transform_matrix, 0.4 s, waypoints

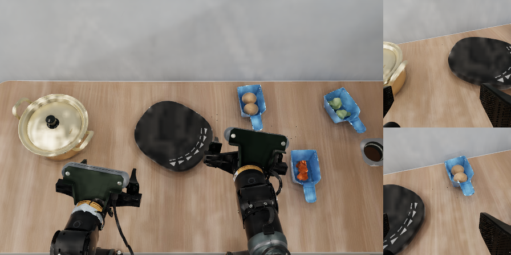R 244 -141 138, 77 5 -64, -7 -98 -17, 100. L 190 138 126, 85 -9 -52, -15 -99 -8, 100. Camera -120 -42 976, 44 1 -90, 1 -100 0
right matrix: 0.635 -0.075 0.769 0.244 -0.178 -0.983 0.051 -0.141 0.752 -0.169 -0.638 0.138; gripper: 0.100
left matrix: 0.508 -0.151 0.848 0.190 -0.144 -0.986 -0.089 0.138 0.849 -0.077 -0.522 0.126; gripper: 0.100

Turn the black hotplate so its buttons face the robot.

right matrix: 0.831 -0.345 0.437 0.358 -0.355 -0.933 -0.061 -0.077 0.429 -0.105 -0.897 0.090
left matrix: 0.764 -0.381 0.521 0.205 -0.351 -0.923 -0.159 0.096 0.541 -0.062 -0.838 0.086
